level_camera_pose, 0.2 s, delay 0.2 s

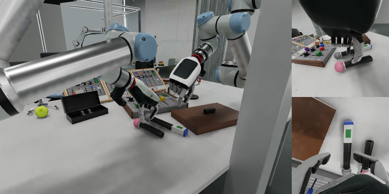R 172 250 688, -13 99 11, -66 0 -75, 46, tips 29 101 208, 30 160 208, 11 102 144, -14 105 142, -31 108 141. L 5 335 685, -4 100 4, 65 -1 76, 46, tips -31 93 213, -34 151 214, -14 98 148, 10 103 143, 26 109 141. Camera 398, 0 31 95, 100 0 0
R543562422487599511434500425046t500500500i500500500m500500500r500500500l500500500 L501584421496600504565499576046t500500500i500500500m500500500r500500500l500500500

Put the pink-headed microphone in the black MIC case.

R543562422487599511434500425054t500501500 L501590421496600504565500576053
